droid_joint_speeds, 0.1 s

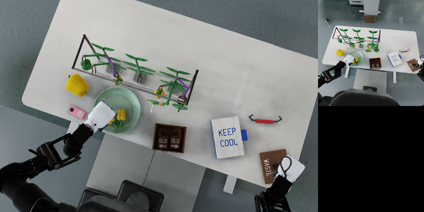R joints 66 -59 -21 79 -71 -7 -31, 403 -480 57, 7 16 -98, 90 -43 0, 72, tips -27 103 191, -28 191 205, -38 125 157, -59 130 148, -79 136 140. L joints -8 37 -48 -102 132 -20 20, 343 234 34, -4 -17 -99, 97 -26 1, 40, tips 9 111 197, 11 184 203, 23 127 151, 45 133 146, 66 138 140. Camera 279 -9 1560, 12 5 -99, 35 -94 0

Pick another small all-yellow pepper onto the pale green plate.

[0.00, 0.00, 0.00, 0.00, 0.00, 0.00, 0.00, 0.21, 0.000, 0.000, 0.000, 0.000, 0.000, 0.000, 0.000, 0.000, 0.000, 0.000, 0.000, 0.000, 0.000, 0.000, 0.000, 0.00, 0.01, -0.02, -0.02, 0.00, -0.01, 0.01, 0.49, 0.000, 0.000, 0.000, 0.000, 0.000, 0.000, 0.000, 0.000, 0.000, 0.000, 0.000, 0.000, 0.000, 0.000, 0.000]
